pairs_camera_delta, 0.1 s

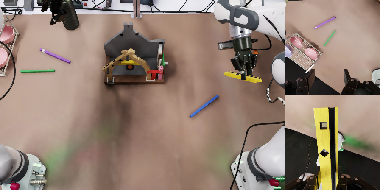R 455 -82 1019, 17 98 7, 90 -19 40, 33. L -361 -305 901, -48 42 77, 57 82 -9, 59. Camera 1147, 1 -45 -89

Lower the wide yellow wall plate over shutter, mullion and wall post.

R: position x=-31 y=-6 z=-10 rotation rx=-5.4 ry=+6.8 rz=-0.1 grip=-33 | L: position x=+36 y=-10 z=-7 rotation rx=-0.5 ry=-1.9 rz=+9.2 grip=+1
